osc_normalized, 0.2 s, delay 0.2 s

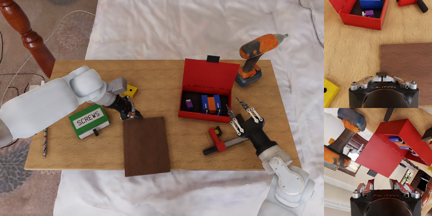R 576 -215 298, 89 45 -8, -42 75 -51, 39. L 582 105 148, 8 -50 -86, -99 -15 -1, 0. Camera 147 -7 987, 50 3 -87, 6 -100 -1

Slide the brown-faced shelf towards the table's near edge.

[-0.146, 0.100, -0.050, -0.079, -0.116, 0.055, 0.25, -0.075, -0.009, 0.004, 0.000, 0.000, 0.000, 1.00]
